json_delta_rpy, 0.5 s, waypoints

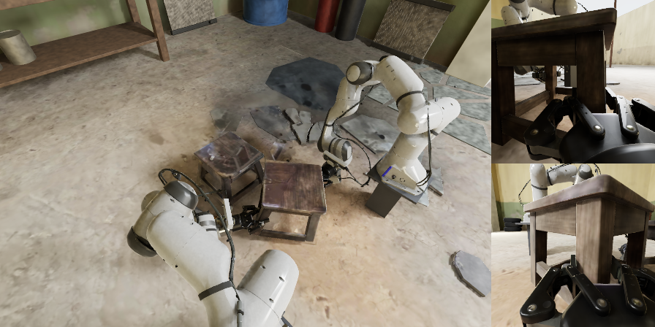R 252 -183 190, 3 99 12, 100 -3 -1, 59. L 286 107 191, -52 -85 13, -85 52 0, 53. Camera -89 596 1214, 48 -47 -74, -69 -72 0

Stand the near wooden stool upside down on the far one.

{"right": {"position": {"x": -38.6, "y": 81.8, "z": 142.3}, "rotation": {"roll": -9.7, "pitch": -32.9, "yaw": 2.8}, "grip": 0.21}, "left": {"position": {"x": -29.9, "y": 79.3, "z": 120.1}, "rotation": {"roll": -9.9, "pitch": -32.4, "yaw": 3.1}, "grip": 0.14}}
